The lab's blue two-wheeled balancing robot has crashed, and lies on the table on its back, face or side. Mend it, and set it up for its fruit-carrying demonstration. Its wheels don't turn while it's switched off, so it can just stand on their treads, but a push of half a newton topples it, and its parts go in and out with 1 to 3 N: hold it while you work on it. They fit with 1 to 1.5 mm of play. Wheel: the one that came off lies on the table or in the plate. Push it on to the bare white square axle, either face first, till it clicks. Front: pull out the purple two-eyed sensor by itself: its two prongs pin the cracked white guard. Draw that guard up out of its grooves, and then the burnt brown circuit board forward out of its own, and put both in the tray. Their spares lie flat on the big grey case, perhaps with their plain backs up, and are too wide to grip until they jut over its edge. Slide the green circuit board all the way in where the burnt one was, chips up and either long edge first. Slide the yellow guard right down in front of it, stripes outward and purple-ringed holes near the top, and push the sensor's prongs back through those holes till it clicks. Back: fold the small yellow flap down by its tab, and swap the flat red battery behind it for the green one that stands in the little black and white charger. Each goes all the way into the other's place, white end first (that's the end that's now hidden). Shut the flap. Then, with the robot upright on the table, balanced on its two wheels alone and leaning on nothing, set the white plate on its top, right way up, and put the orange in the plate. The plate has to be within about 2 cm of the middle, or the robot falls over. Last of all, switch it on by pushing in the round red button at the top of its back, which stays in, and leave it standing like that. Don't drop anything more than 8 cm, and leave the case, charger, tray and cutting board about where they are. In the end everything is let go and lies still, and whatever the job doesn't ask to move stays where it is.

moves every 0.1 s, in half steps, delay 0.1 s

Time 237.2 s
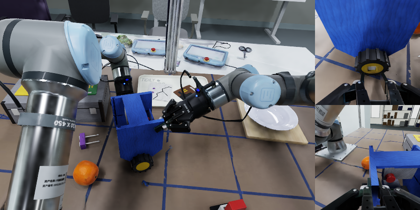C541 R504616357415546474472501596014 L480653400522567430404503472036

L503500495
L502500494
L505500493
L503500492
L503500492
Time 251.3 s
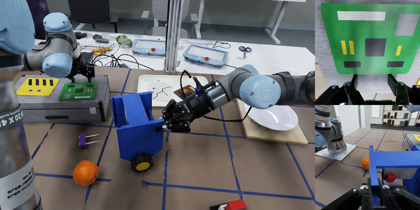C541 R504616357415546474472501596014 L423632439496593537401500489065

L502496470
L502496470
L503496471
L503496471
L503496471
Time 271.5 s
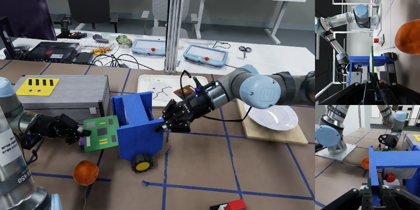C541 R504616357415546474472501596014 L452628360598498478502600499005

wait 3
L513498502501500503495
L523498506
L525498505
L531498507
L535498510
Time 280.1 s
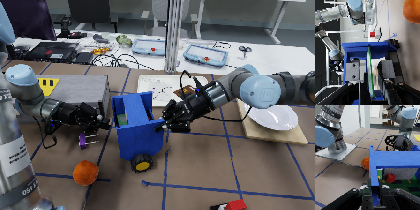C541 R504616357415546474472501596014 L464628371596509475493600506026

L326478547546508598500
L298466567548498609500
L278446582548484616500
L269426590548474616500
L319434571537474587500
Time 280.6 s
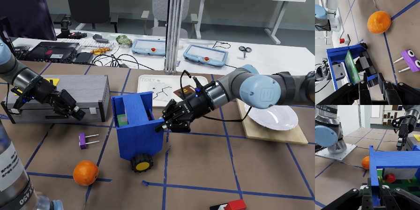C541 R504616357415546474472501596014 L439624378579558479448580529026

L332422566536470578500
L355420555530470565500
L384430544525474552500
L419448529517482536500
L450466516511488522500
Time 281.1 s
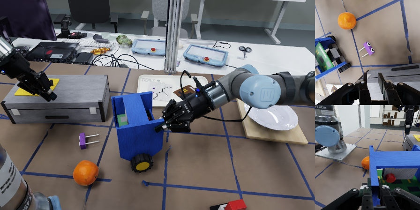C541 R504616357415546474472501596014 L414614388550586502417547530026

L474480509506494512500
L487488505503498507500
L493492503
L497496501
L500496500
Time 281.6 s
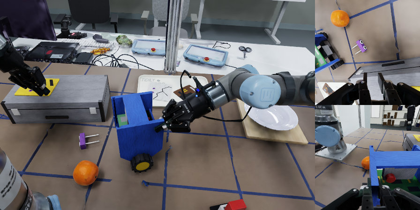C541 R504616357415546474472501596014 L409611390544590506413540528026

hold
L497502508502498501500
L482510529505496506500
L461518560510490514500
L438530596514484522500
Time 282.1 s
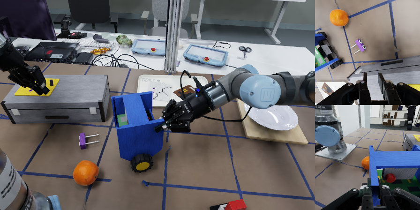C541 R504616357415546474472501596014 L408611391542590507412539528026

L418538633521476529500
L403540661527470535500
L394540684533464537500
L391534695537460538500
L397526694541458536500
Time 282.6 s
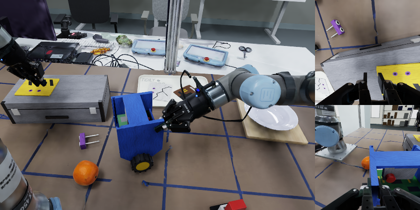C541 R504616357415546474472501596014 L396615411526594522404521520026

L407518683543460530500
L420512664541462526500
L437506636536468518500
L455504600528476512500
L473504564519484508500
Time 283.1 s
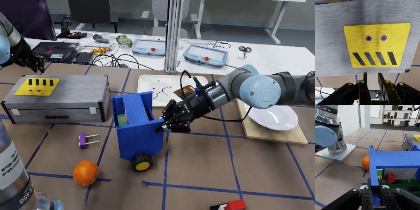C541 R504616357415546474472501596014 L382617437504589545400503503026

L485506536511492505500
L493506517505496503500
L497506508
L498506503
L499508502
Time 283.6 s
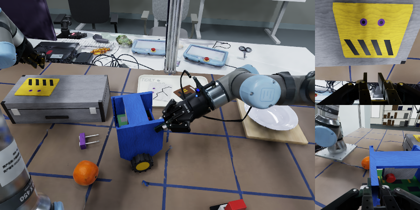C541 R504616357415546474472501596014 L379617443499586551400500498026

L500508500
L500506500
hold
hold
hold
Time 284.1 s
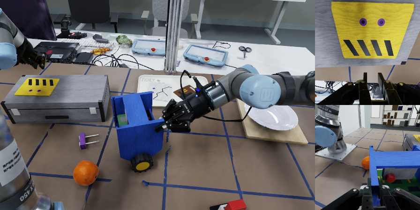C541 R504616357415546474472501596014 L379618443499586551400500497026

hold
hold
L502510504500500500539
L503520507500500500539
L502520508500500500539
L503526509500500500538
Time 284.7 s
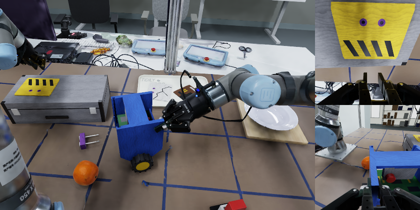C541 R504616357415546474472501596014 L379619444499586550400500498034

L500528510500502500523
L500528510500502500508
L500528510
L502528511
L502526511
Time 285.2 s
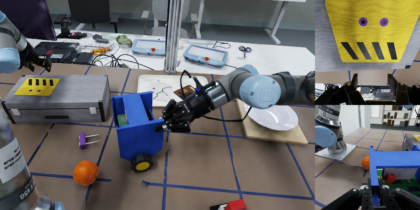C541 R504616357415546474472501596014 L380623445499587550400500498065

L502524511
L502522508
L502520508
L500518507
L501516506
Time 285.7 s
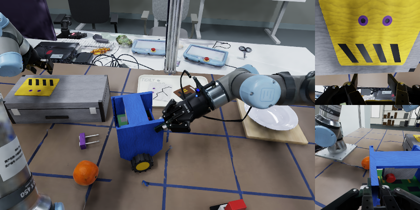C541 R504616357415546474472501596014 L380627446499587550400500499065

L501514506
L501512506
L501512506
L499510504
L499510504
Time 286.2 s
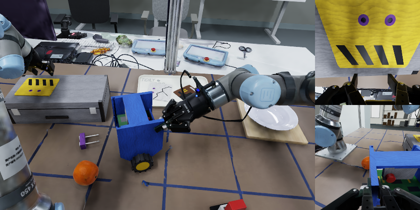C541 R504616357415546474472501596014 L380629447500586550400500499065

L501508503
L501508503
L499506502
L499506502
L499508502
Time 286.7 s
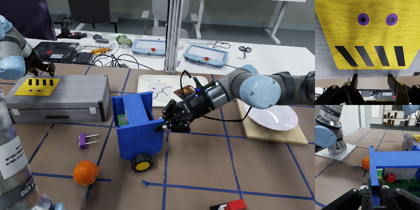C541 R504616357415546474472501596014 L380630447500586550400500499065

L500508500
L500508500
L500508500
L501510498
L501510498
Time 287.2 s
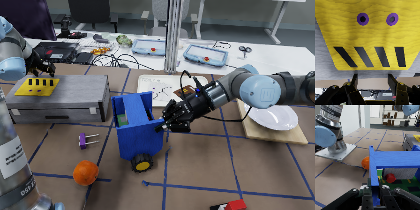C541 R504616357415546474472501596014 L380631448499586550400500499065

L501510498
L500508500
L500506500
hold
hold
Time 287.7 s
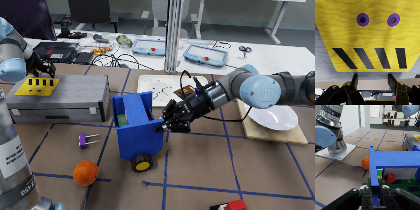C541 R504616357415546474472501596014 L380632448499586551400500499065

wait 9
L499502497
L499500497
L499498497
L501496496
L500496490
L501498484
L500498478
L498498474
L499498473
L501496471
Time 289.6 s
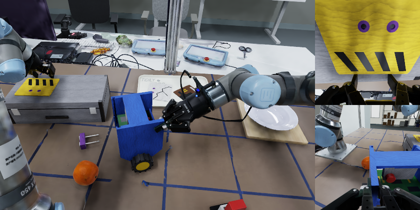C541 R504616357415546474472501596014 L380632445499587550400500499065

L501496471
L501496471
L499496470
L499498470
L499498470
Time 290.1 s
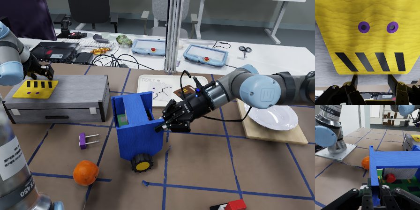C541 R504616357415546474472501596014 L380632441499587550400500499065

L501498471
L499496473
L499496473
L499496473
L499496470
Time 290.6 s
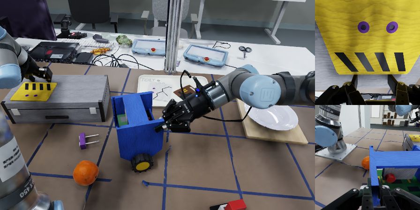C541 R504616357415546474472501596014 L380632437499587550400500499065

L499498470
L499498470
L501498471
L501498471
L501496471
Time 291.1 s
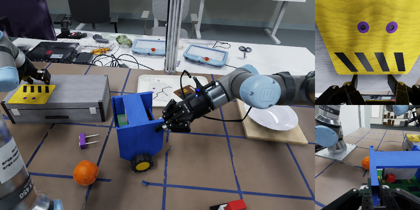C541 R504616357415546474472501596014 L380632433499587550400500499065

L501496471
L499496470
L498496472
L498498472
L499498473
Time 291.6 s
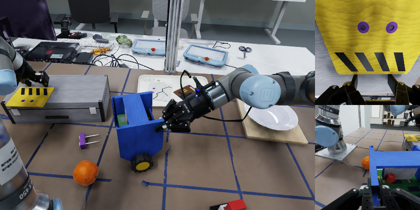C541 R504616357415546474472501596014 L380632429499587550400500499065

L500498478
L500498486
L499488494
L499476502
L499466502
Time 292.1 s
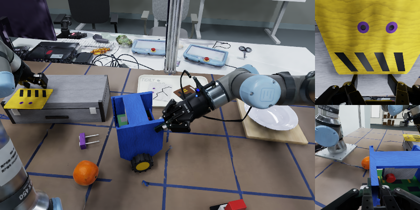C541 R504616357415546474472501596014 L380631426499587550400500499065

L500458500
L499452497
L500450493
L500450490
L498448489
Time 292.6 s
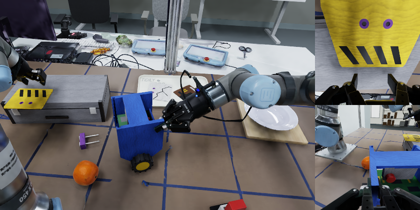C541 R504616357415546474472501596014 L381626425500587550400500499065

L498460492
L499470494
L498482496
L498488499
L498492499
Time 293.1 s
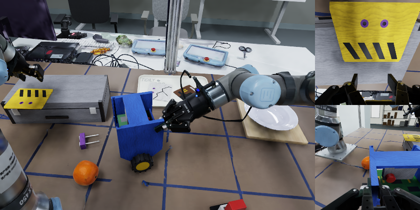C541 R504616357415546474472501596014 L381621424500587550400500499065

L498494499
hold
hold
hold
hold
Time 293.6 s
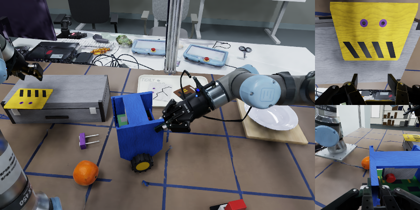C541 R504616357415546474472501596014 L380620424499586550400500499065

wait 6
L505502493497498493500
L515496474492490477500
L532488447486478454500
L549472422479464432500
L562456407475454420500
L566448405475450417500
L558450421479458429500
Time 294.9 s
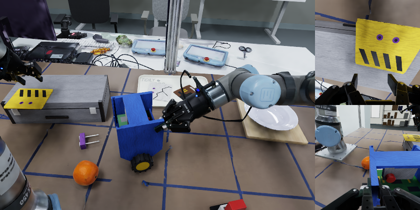C541 R504616357415546474472501596014 L386618416515588544404524485065

L540462445485470451500
L524474468490482469500
L513484485494490484500
L506492492497494493500
L502494497
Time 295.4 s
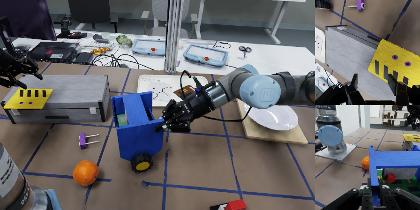C541 R504616357415546474472501596014 L392614408531586541416545469065

L500494500
L500496500
hold
hold
L501502498499500497500
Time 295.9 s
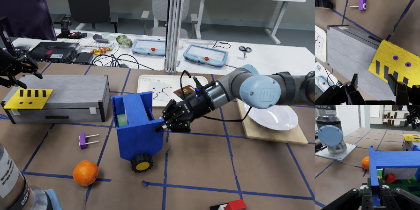C541 R504616357415546474472501596014 L392613408531586541417546468065

L510510492495494489500
L520520485492488477500
L537532475486476461500
L550542467478466444500
L566548458473454427500
L575546452464444412500
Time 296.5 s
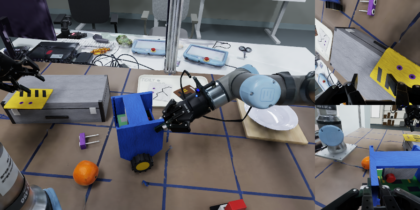C541 R504616357415546474472501596014 L396616405540583540428555458065

L583542451456434399500
L585532452448426386500
L581520457441418374500
L571506464435412365500
L555494473430406356500
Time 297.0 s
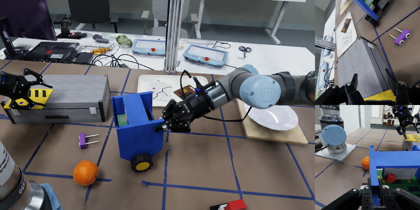C541 R504616357415546474472501596014 L409621397568560543490565425065

L535484481425404348500
L510478490421402343500
L483476496420404338500
L456480501423404334500
L433490502426406334500
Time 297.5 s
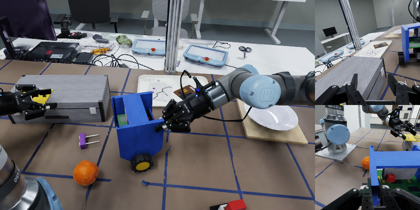C541 R504616357415546474472501596014 L413619395575524562560516421065

L411502499430408334500
L395516493435412338500
L385532486441416342500
L382546477450420351500
L386556467458426361500
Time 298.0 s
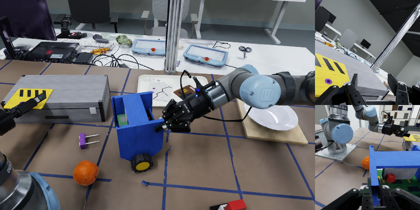C541 R504616357415546474472501596014 L401618394546498589566434464065

L394562460464432373500
L406564457470438389500
L422560458477448406500
L439554462483458427500
L457542470488470448500
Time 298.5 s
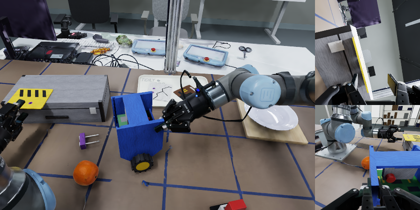C541 R504616357415546474472501596014 L385627389510497599518402495065

L472528481492480465500
L485518487495488479500
L492510494498494489500
L497506498499496494500
L498504499
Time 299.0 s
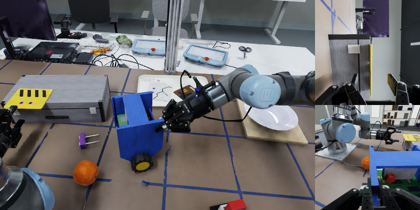C541 R504616357415546474472501596014 L381631386499500600500400500065

hold
hold
hold
hold
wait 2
L502498508500502500470
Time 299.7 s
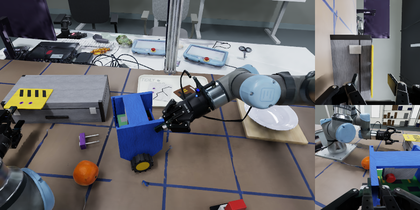C541 R504616357415546474472501596014 L381631386498500600499400500065

L501496516500502500470
L501496523500502500470
L501496520
L500496522499500502485
L500498522
